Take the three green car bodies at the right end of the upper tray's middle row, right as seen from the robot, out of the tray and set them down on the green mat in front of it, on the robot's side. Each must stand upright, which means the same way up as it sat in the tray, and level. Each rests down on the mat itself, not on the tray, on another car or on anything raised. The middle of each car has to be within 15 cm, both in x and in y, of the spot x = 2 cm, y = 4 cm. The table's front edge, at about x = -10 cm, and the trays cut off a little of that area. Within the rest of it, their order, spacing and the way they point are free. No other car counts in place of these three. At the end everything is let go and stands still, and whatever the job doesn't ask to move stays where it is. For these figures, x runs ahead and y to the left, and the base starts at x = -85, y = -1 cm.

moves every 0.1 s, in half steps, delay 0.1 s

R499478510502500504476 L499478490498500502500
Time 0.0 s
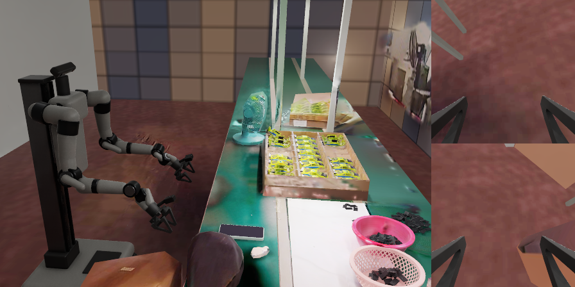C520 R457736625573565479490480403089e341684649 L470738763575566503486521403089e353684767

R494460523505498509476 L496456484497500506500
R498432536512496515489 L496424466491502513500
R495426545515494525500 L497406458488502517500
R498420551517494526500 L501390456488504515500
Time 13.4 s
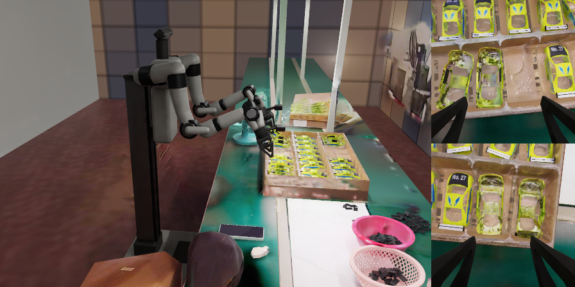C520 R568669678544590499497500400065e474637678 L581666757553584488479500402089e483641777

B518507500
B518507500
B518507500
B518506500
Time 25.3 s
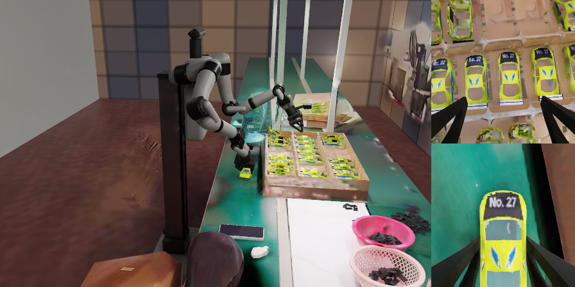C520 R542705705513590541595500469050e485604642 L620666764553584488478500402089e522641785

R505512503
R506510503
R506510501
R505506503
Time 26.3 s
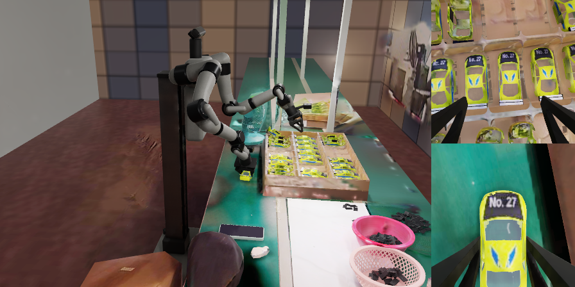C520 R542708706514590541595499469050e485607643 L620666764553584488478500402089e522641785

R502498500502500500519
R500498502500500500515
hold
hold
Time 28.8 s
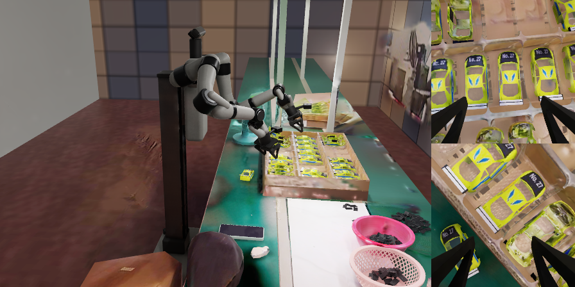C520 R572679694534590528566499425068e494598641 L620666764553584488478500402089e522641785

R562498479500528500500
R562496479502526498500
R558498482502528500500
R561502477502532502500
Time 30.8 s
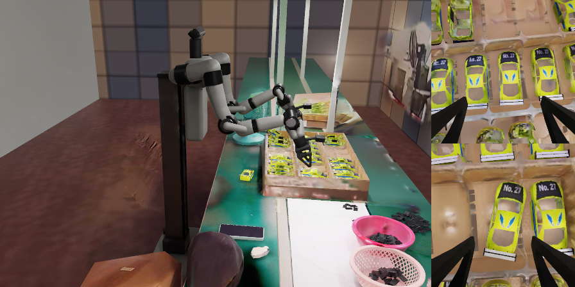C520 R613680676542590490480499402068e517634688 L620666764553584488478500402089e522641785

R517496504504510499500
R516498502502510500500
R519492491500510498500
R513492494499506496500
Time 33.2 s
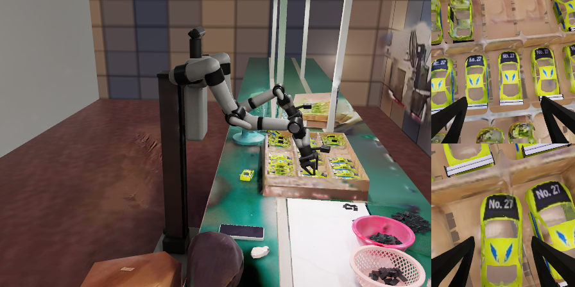C520 R619692673540590482462499407068e526629704 L620666764553584488478500402089e522641785

R504512512
R502506500
hold
R504494499
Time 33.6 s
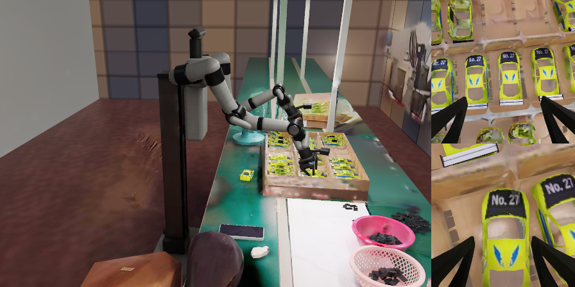C520 R619694674540590484463500407068e526629705 L620666764553584488478500402089e522641785

R502494500
R502494498
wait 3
R500498502500500500467
R502498502500500500467
R500498500500500500481
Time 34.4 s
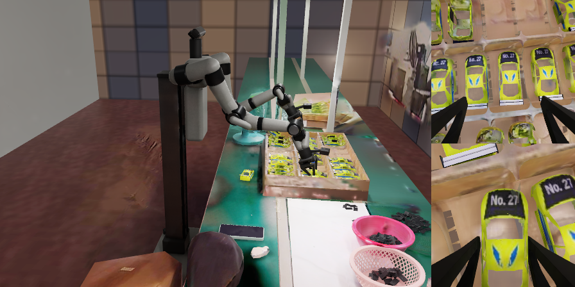C520 R619694674540590483463500407050e526628705 L620666764553584488478500402089e522641785

R502496500500500500485
R500498502500500500485
R502498500500500500485
hold
R502496500
R500490498
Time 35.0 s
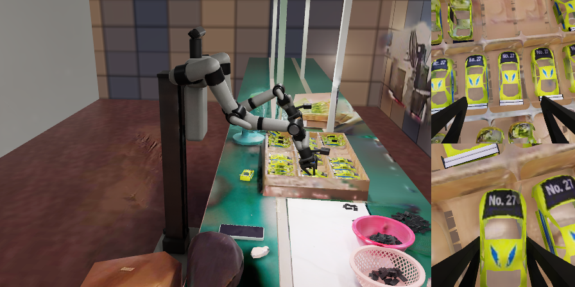C520 R619694674540590484463499407050e526628705 L620666764553584488478500402089e522641785

R500484500
R498472500500494500490
R499464504500488500490
R498452500500476500490e485514476
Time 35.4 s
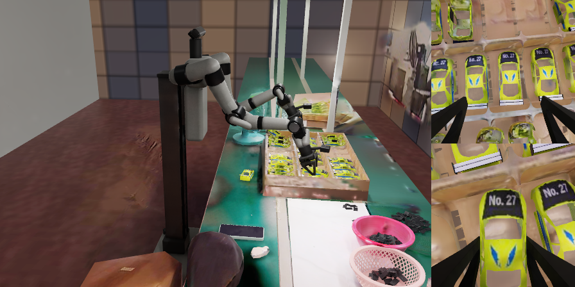C520 R620689675542590485467500406050e525630703 L620666764553584488478500402089e522641785

R491448495500468502490e479514450
R485450492498464502490
R478458489498464502490
R477468483498464500490
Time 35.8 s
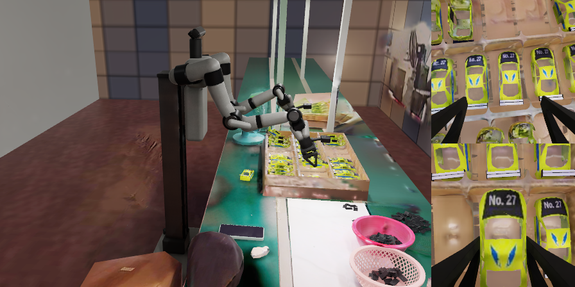C520 R618679676543590497492501400050e521632692 L620666764553584488478500402089e522641785

R477478483498464500490
R470490484498466502490
R468494486498466502490
R470496488498464500490
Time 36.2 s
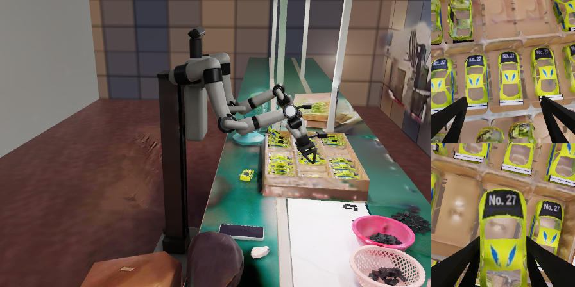C520 R613676675543590509518501402050e514630675 L620666764553584488478500402089e522641785

R468496488498462500490
R466496487498464500490
R468498486498464500490
R468498488498462500490
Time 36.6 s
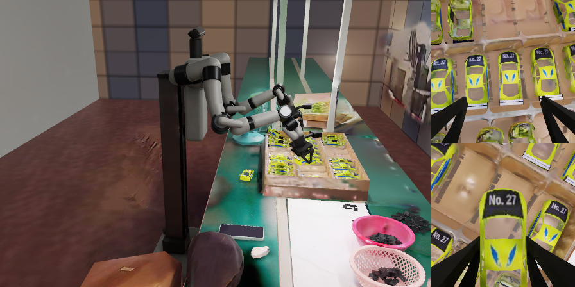C520 R607676674540590520544500410050e507625662 L620666764553584488478500402089e522641785

R464498491498464500490
R466496489498464500490
R465500493498464502490e474456455
R462502491498464502490
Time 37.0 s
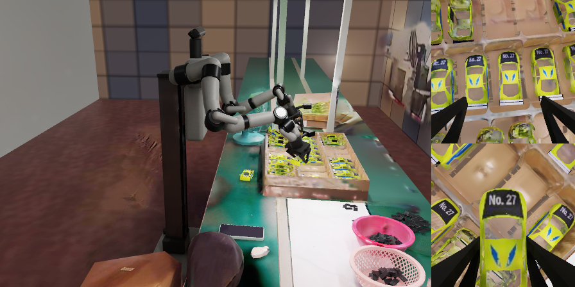C520 R601676674533590529567500425050e501618652 L620666764553584488478500402089e522641785

R468496488500464500490
R468496488500464500490
R464500491498464502490
R462502491498462502490
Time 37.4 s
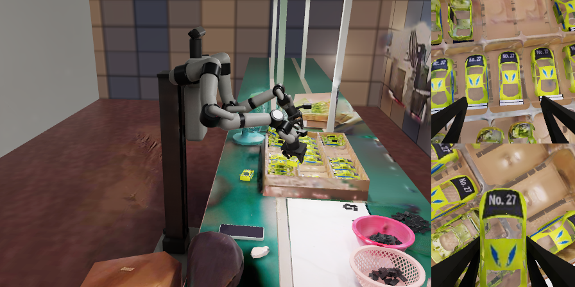C520 R595676673526589537582500443050e497612646 L620666764553584488478500402089e522641785

R464500491498464500490
R450500487498474500490
R429504484498480502490
R446506489499490504490
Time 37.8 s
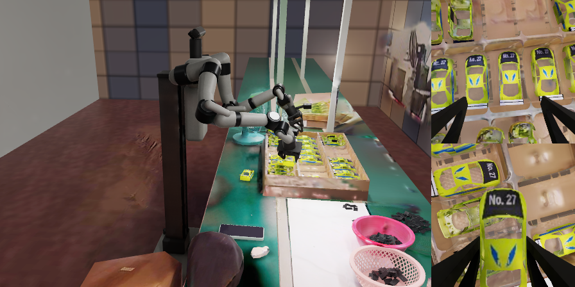C520 R587675673517590541593499464050e492607642 L620666764553584488478500402089e522641785

R449504485
R442498488500500498490
R427502482
R447508481
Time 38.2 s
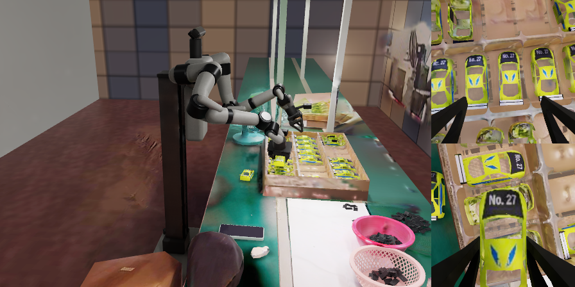C520 R576675672516589542595499468050e485600638 L620666764553584488478500402089e522641785

R447506485
R442498490500498500490
R427498484
R451502483
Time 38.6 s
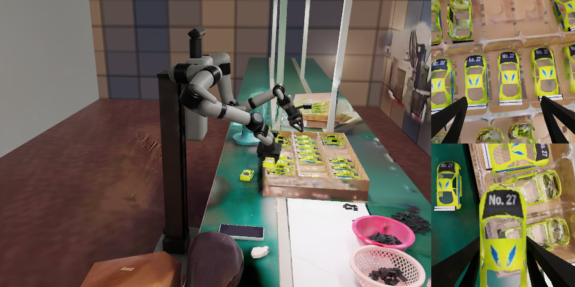C520 R564676670515589542595499468050e479588635 L620666764553584488478500402089e522641785

R448506487
R438504492
R419508487498498502490
R451504485
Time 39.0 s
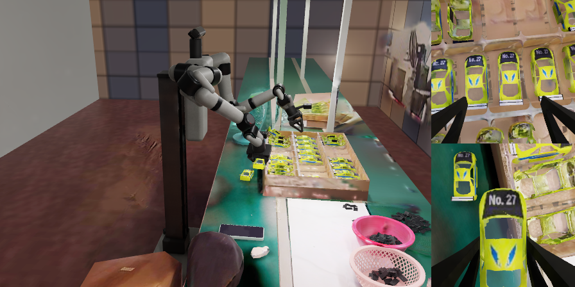C520 R552677668514590542595499469050e478576634 L620666764553584488478500402089e522641785

R464522491
R464542501
R448562501
R458568500
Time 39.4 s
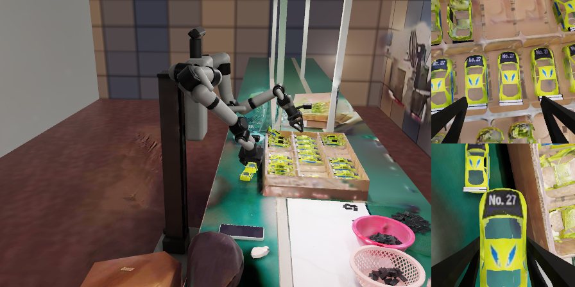C520 R542684668513590542595500470050e477574634 L620666764553584488478500402089e522641785

R474568500
R478564505
R488542504
R498534500
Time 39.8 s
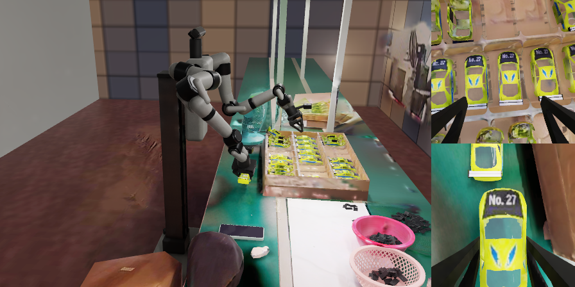C520 R536697668512590542595501470050e476584634 L620666764553584488478500402089e522641785

R506532497
R504534497
R496530501
R498522500
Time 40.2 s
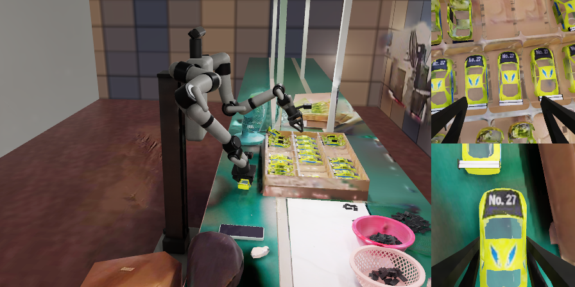C520 R537703668514590542595499470050e474590635 L620666764553584488478500402089e522641785

R500516498
R499516496
R497516496
R497516496
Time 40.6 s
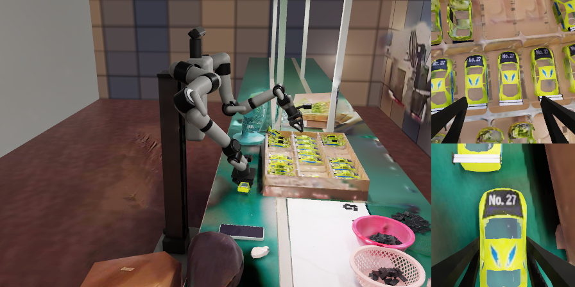C520 R537706668514590542595499470050e473594635 L620666764553584488478500402089e522641785

R500514498
R500508498
R500504498
R499500496
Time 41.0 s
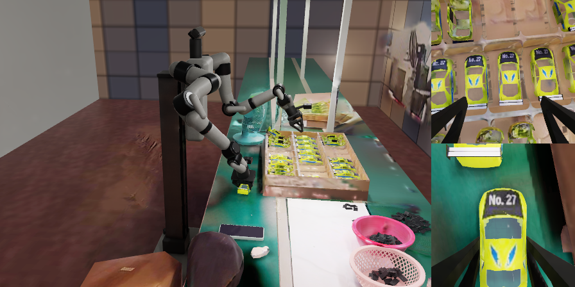C520 R537708668514590542595499469050e473597636 L620666764553584488478500402089e522641785

R499500496
R499500494
R499500494
R499500496
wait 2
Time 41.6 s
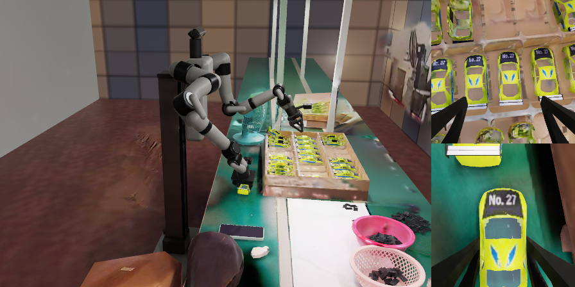C520 R538708668514590542595499470050e473597636 L620666764553584488478500402089e522641785

hold
R500500498500500500519
R500500498500500500519
R500498500500500500514
hold
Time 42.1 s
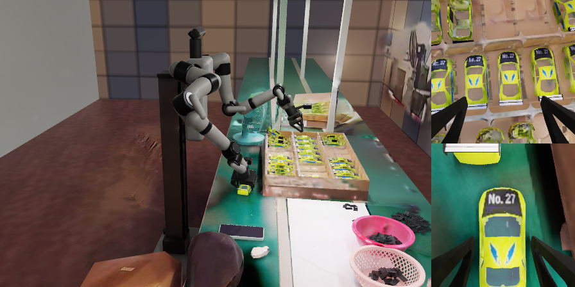C520 R538708667514590541595499469067e473596635 L620666764553584488478500402089e522641785

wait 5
R498492500
R498484500
R500470500
R502458500
R505438495
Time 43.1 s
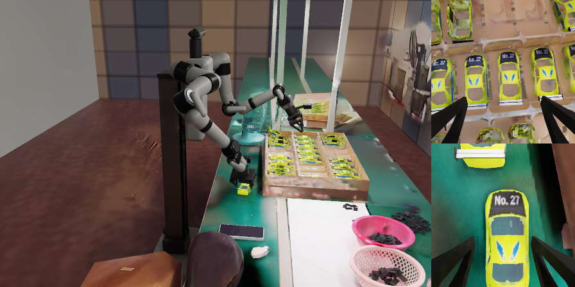C520 R536705668513590542595501470067e474592635 L620666764553584488478500402089e522641785

R503426494
R525408490498516498500
R547396487498530498500
R570410484495536497500
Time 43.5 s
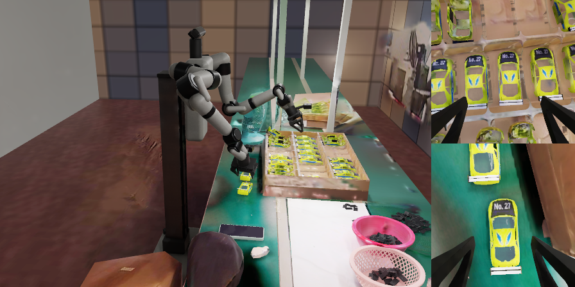C520 R540687668517590541591501459067e477578634 L620666764553584488478500402089e522641785

R582432482495538497500
R582464493500534498500
R581484499501528496500
R577494499501524496500
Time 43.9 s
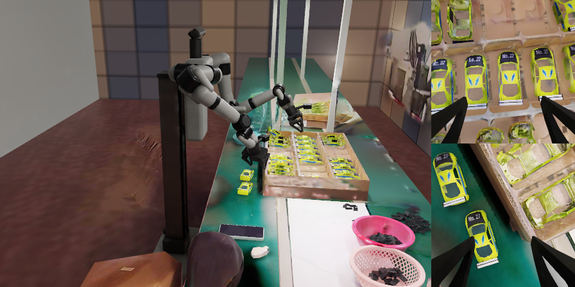C520 R555679666526590534580500439067e478577635 L620666764553584488478500402089e522641785

R576498493500526498500
R580494497502528498500
R579494501504526497500
R579494499501526496500
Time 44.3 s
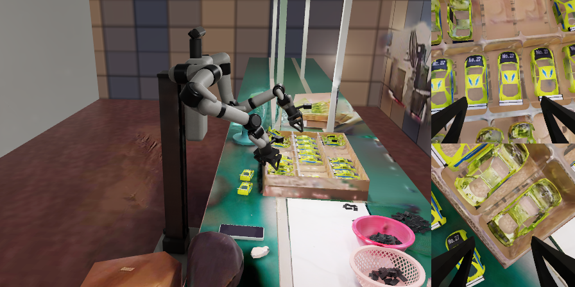C520 R567679664531591529569501427067e481590635 L620666764553584488478500402089e522641785

R580494497499526496500
R582492495499526496500
R580490495499530496500
R576490495499536496500
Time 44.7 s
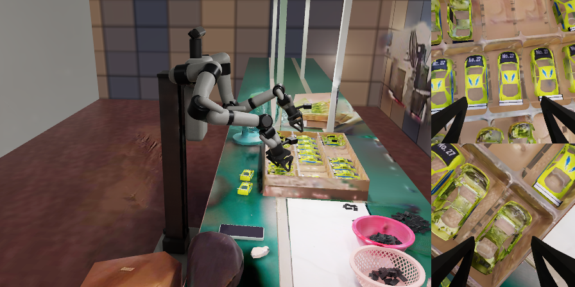C520 R584680662537591521551500414067e489605641 L620666764553584488478500402089e522641785

R571492500502538498500
R567496503502538498500
R569494502502538498500
R569494502502538498500
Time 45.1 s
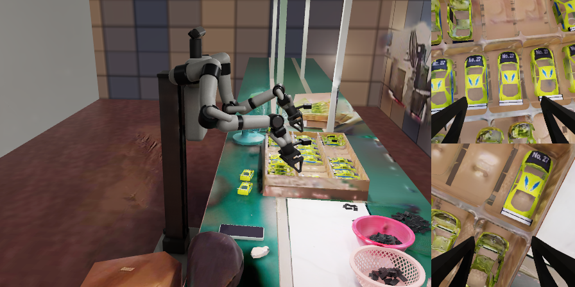C520 R597680660542590510525499403067e498616649 L620666764553584488478500402089e522641785

R543492506502522498500
R537494507502518498500
R536496497500522500500
R540496498500524500500
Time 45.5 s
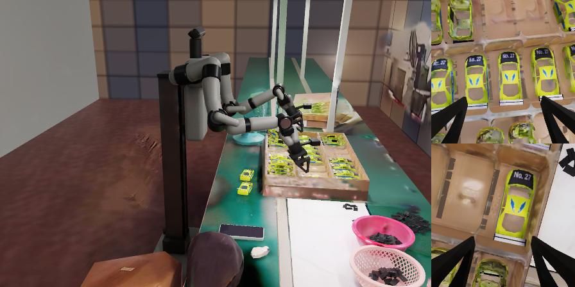C520 R605680660543590503508500400067e506621657 L620666764553584488478500402089e522641785

R527492502500514500500
R522494499500510500500
R521494493498512500500
R521494493498514498500
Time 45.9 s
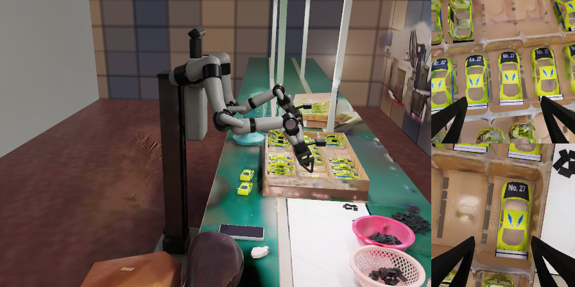C520 R610680660543590499498500400067e512623664 L620666764553584488478500402089e522641785

R518492502500510498500e518510530
R516496498500510500500
R516498502500510500500
R512502502500508502500
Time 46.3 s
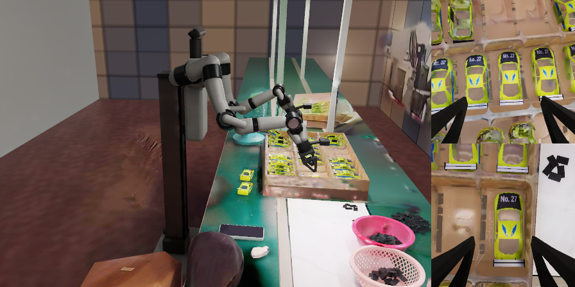C520 R613679659544590496492500400067e515624668 L620666764553584488478500402089e522641785

R512496498500506500500
R509490493e506504515
R505492495e502506514
R501498504
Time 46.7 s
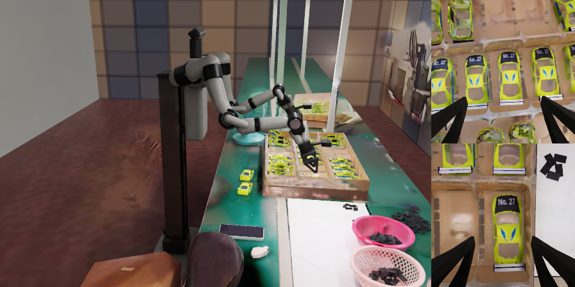C520 R615679658544590494488499401067e517624671 L620666764553584488478500402089e522641785

R497502506
R499500504
hold
hold
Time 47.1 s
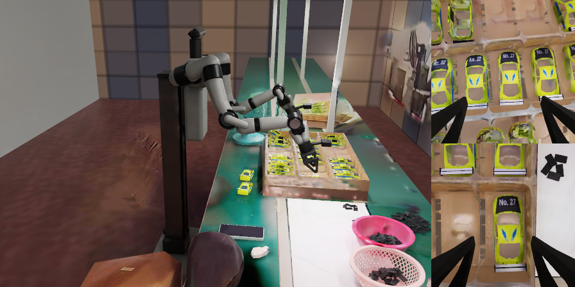C520 R615679659543590495488500401067e518625672 L620666764553584488478500402089e522641785

hold
R505502503486500502509
R509504507472500504509
R514502514466498503505
R518500510466498501500e517510546
R514510502480500499500e512512541
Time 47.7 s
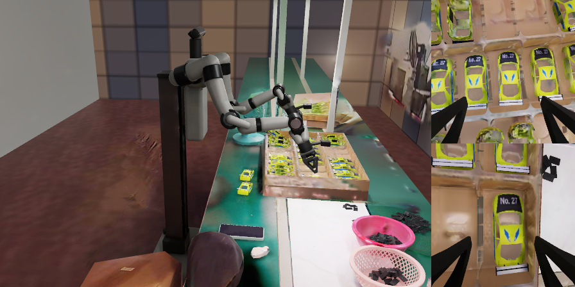C520 R616681660541588477489480403075e519626675 L620666764553584488478500402089e522641785

R506528511
R496540499
R497534490
R502514486
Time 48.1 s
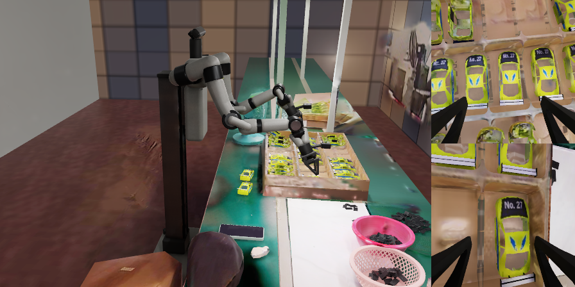C520 R617687661541587473489475404075e521628681 L620666764553584488478500402089e522641785

R503502481e500506512
R504502485e498510518
R500512500
R499518508
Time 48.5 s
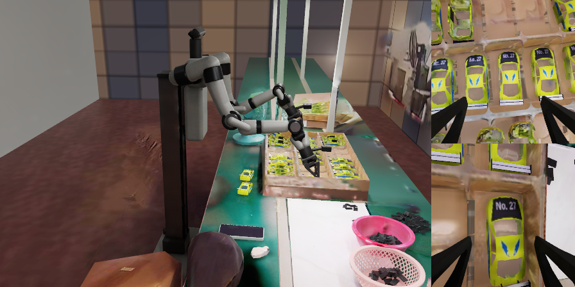C520 R617688659541587473489475404075e521628682 L620666764553584488478500402089e522641785

R500518502
R502510500
R502502500
R506496513e501508524
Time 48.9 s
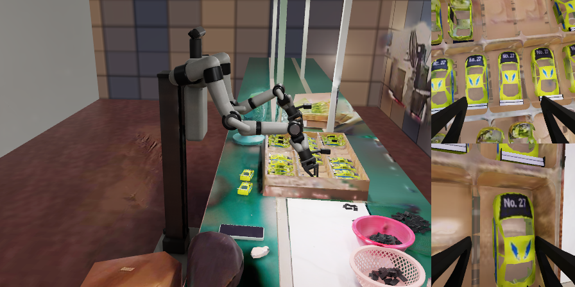C520 R617692660541587473489475404075e521629684 L620666764553584488478500402089e522641785

R508496525e503510534
R506500544
R506498544
R504496530
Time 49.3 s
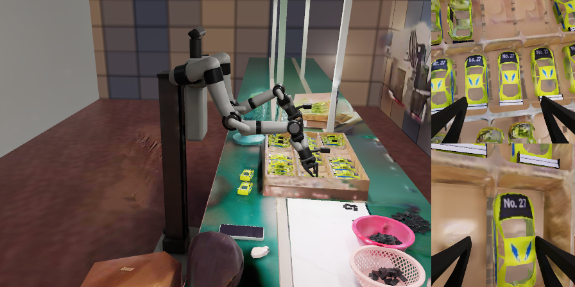C520 R618692665541587474489476404075e521630689 L620666764553584488478500402089e522641785

R503498524
R500496498502498500500
R497494478e493502495
R496494468504498499500e492502489
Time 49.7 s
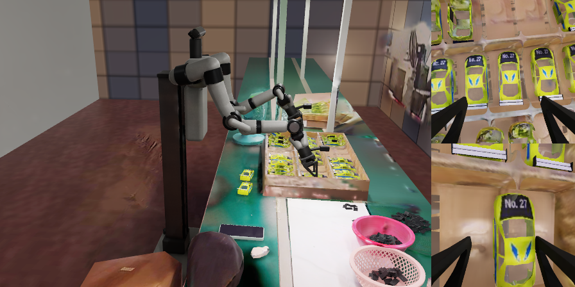C520 R618692668541588475491477403075e521631690 L620666764553584488478500402089e522641785

R496498474512498498500
R495502480518496498500
R497500476516498498500
R500500482516498498500
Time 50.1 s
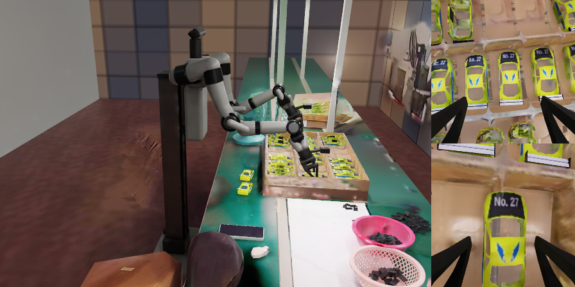C520 R617693665542589485493487401075e520631687 L620666764553584488478500402089e522641785

R501506492520498497500
R503506492522498497500
R501502490512500498500
R503496490
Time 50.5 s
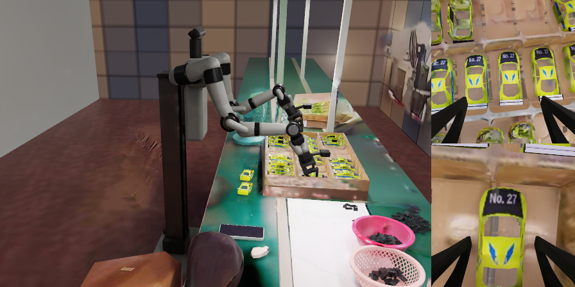C520 R616695664543590497494499400075e519630684 L620666764553584488478500402089e522641785

R505492495
R506492497
R505492495
R505494495
R505494495
R502494498
